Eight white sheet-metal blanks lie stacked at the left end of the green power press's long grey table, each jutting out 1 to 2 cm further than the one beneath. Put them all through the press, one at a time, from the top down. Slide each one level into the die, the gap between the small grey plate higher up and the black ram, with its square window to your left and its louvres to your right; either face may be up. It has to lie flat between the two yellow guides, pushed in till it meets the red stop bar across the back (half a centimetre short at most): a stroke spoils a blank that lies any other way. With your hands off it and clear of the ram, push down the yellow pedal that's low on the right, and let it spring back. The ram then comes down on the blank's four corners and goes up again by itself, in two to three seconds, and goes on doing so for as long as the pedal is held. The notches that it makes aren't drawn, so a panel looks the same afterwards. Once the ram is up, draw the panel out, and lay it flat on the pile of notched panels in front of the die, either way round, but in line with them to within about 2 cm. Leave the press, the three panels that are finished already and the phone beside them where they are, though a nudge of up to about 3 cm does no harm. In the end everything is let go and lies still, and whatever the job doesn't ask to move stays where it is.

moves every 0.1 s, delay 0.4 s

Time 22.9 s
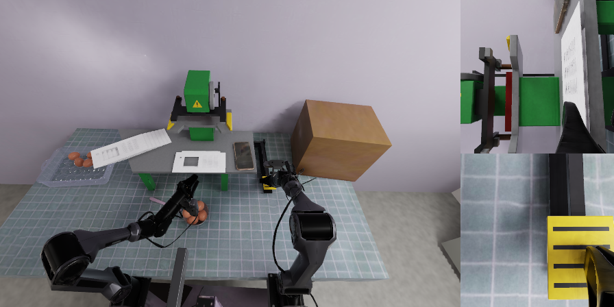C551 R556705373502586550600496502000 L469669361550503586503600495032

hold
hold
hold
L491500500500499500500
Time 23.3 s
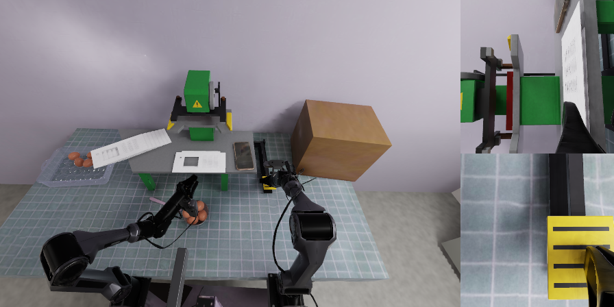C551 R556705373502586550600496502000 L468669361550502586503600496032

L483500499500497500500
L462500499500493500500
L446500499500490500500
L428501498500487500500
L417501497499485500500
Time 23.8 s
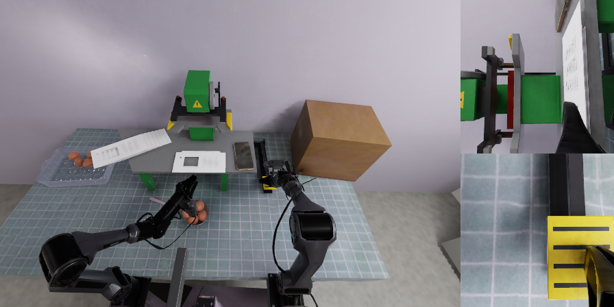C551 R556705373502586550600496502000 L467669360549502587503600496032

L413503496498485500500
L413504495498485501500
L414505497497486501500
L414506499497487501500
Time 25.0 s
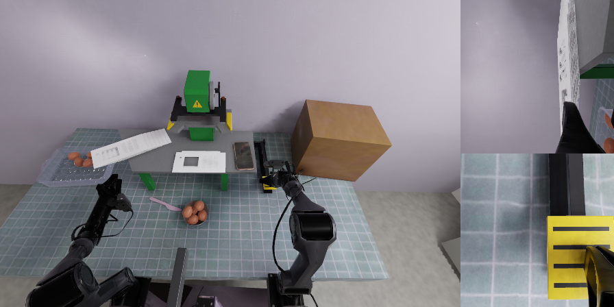C551 R556705373502586550600496502000 L385668358500502600504600498032

L473504526
L482505525498498498500
L489506519498498498500
L491505514498498498500
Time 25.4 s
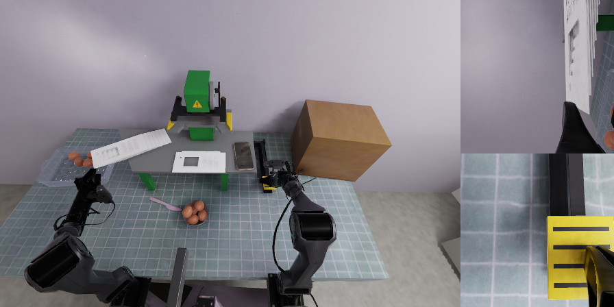C551 R556705373502586550600496502000 L363667364491501600504600499032

L492505508
L493505505
L494505503
L494505503
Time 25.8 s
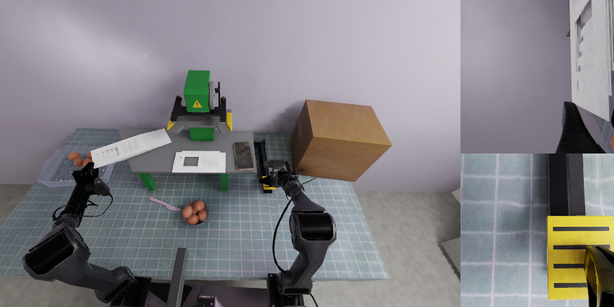C551 R556705373502586550600496502000 L359667371491501600504600499032

L495504502
L497503501
L498501500
hold
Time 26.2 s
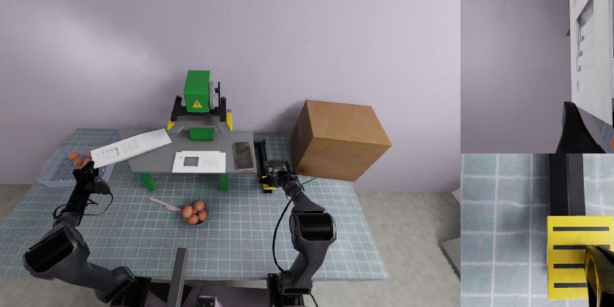C551 R556705373502586550600496502000 L358668372490502600505600499032

hold
hold
hold
L500500500500500500468
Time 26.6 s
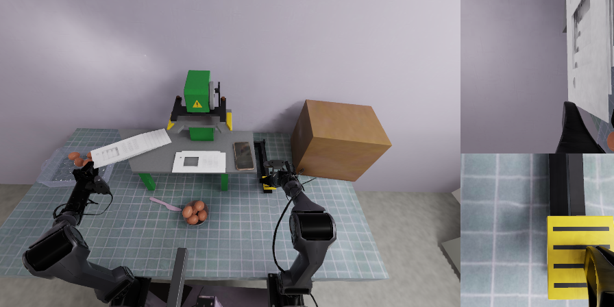C551 R556705373502586550600496502000 L357669372489503599505600498032

L500500500500500500468
L500500500500500500483
hold
L500497499
L500494498
L506486496501502500499
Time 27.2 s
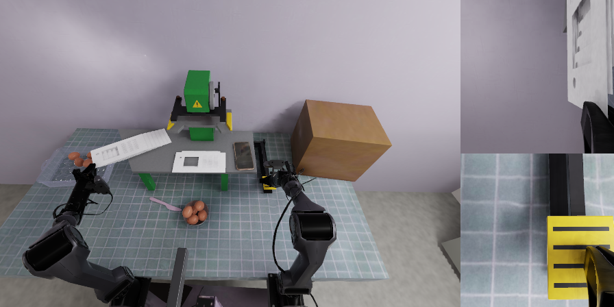C551 R556705373502586550600496502000 L357669372489503599505600498002

L513479493501504500499
L530470489502509501499
L544464485503513501499
L560463483503517500499
L572468481502520499499
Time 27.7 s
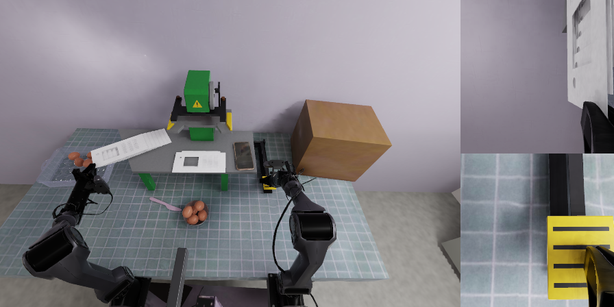C551 R556705373502586550600496502000 L358668372490504599506600496002

L581471486502521499499
L584474489502520499499
L584477496501517498499
L581480501501513498499
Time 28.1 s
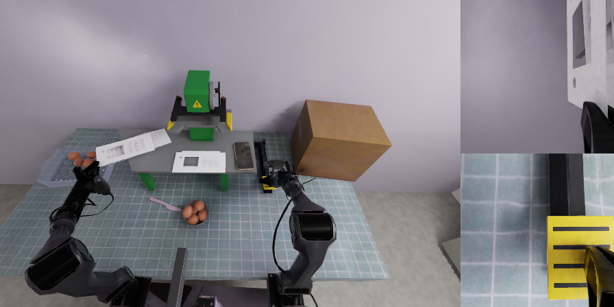C551 R556705373502586550600496502000 L370658369502503600504600497002

L579482504500511498499
L575482506501509498499
L570481509502507498499
L567478511503506498499
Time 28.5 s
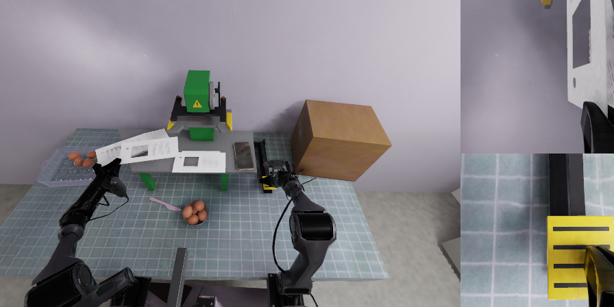C551 R556705373502586550600496502000 L398650368524502597503600497002

L556481514503505498499
L547487515502504498499
L532490512502503499499
L522490509503502499499
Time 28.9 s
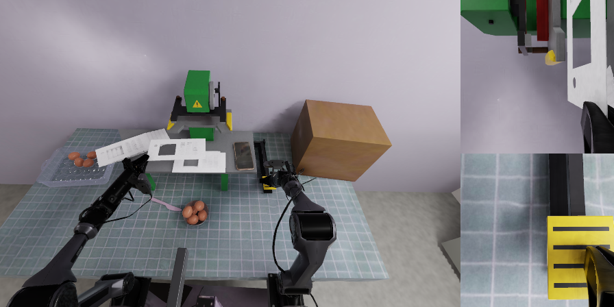C551 R556705373502586550600496502000 L422647371535503594503600495002

L512490504503501499499
L506490501503501498499
L503490499503501498499
L502490499503501498499
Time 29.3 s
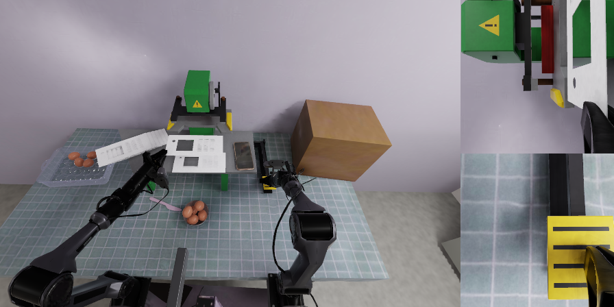C551 R556705373502586550600496502000 L440645377540503592503600495002

L502489499503501498499
L502489498503501498499
L502491498503501498499
L502493498
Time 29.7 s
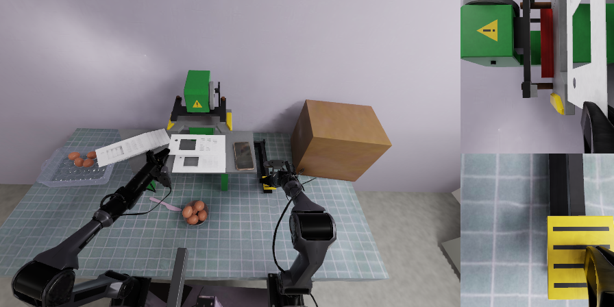C551 R556705373502586550600496502000 L441645378540503592503600495002

L502494498
L501495499
L501497499
L500498499
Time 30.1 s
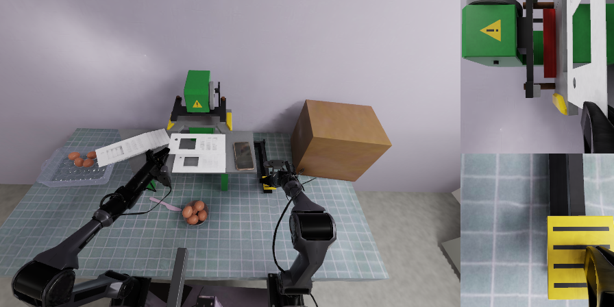C551 R556705373502586550600496502000 L441644378540502592503600496002

hold
hold
hold
L499500505
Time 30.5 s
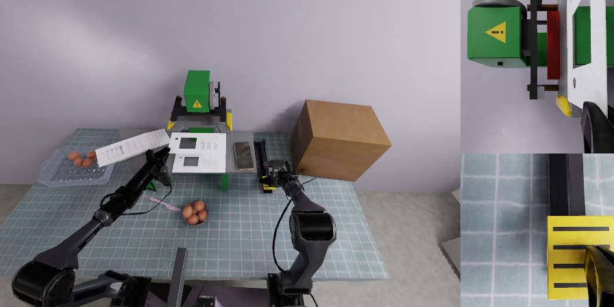C551 R556705373502586550600496502000 L442643378541501591504600497002

L499500511
L498501523
L498505534
L498508540
L498509541498500502499
L498509538
L498508536
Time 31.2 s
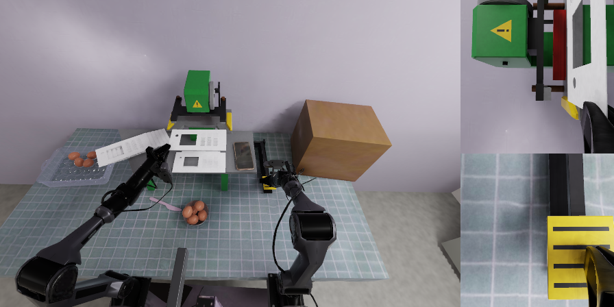C551 R556705373502586550600496502000 L442641382541498591506600499002

L498508531498500501499
L497508528
L497508520
L497508513497499501499
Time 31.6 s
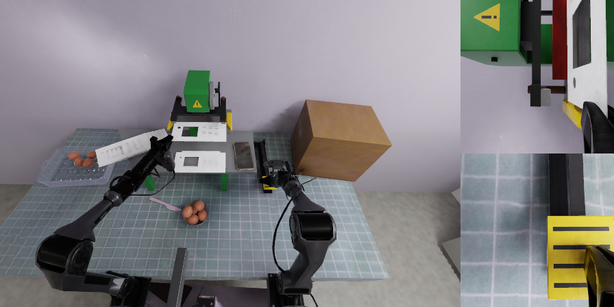C551 R556705373502586550600496502000 L442642394541499591505600499002

L497508507497499501532
L496508505498499502532
L504510503497499503521
L512512502497500503500
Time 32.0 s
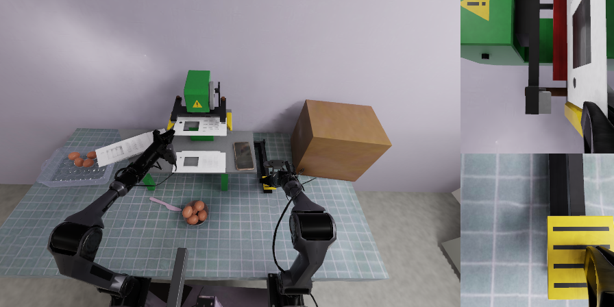C551 R556705373502586550600496502000 L442643402542499591506600498002

L529514501497502504500
L542515500496503504500
L551515502496503504500
L553515504496503504500
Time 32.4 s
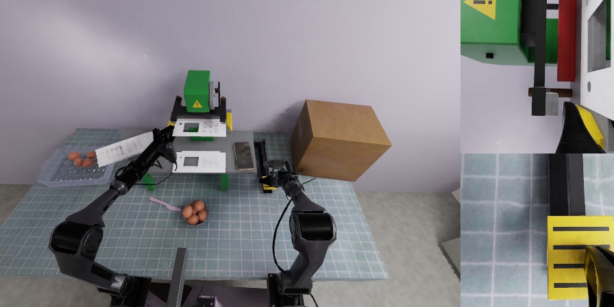C551 R556705373502586550600496502000 L442642403542498591507600499032

L546515506496502504500
L540515505497502504500
L525516504497501505500
L513516504497500505500
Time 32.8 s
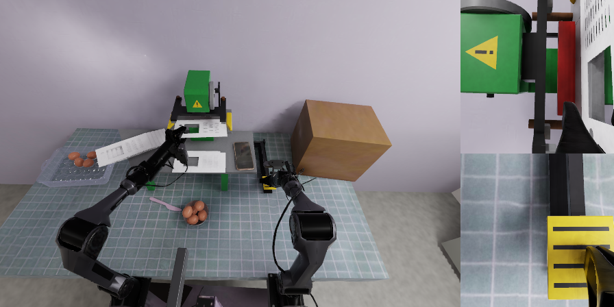C551 R556705373502586550600496502000 L457641402546498589507600499032

L505516504496500505468
L503516504496500505468
L502515503496500504483
L502512502498500504500
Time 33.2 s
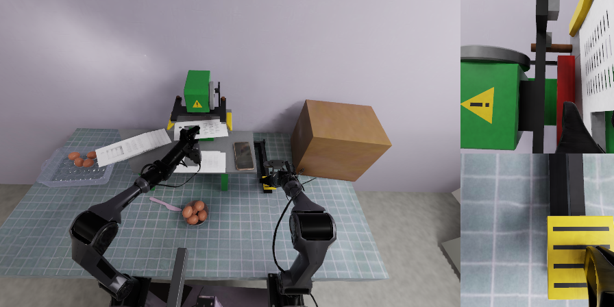C551 R556705373502586550600496502000 L469641403549498587507600499032

L502510505498500504500
L502510508498500504500
L501508515499500503499
L500506520
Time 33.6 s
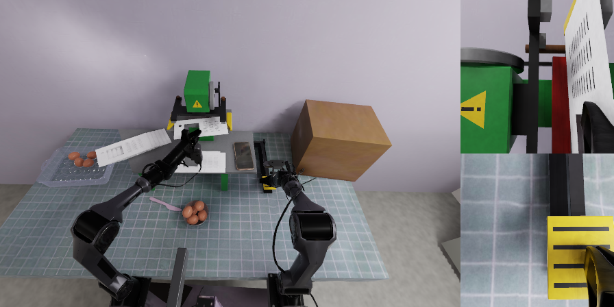C551 R556705373502586550600496502000 L470643403548500588506600497002

L499508523499500503499
L497508522498500503499
L496508517498499503499
L496508511498499503499
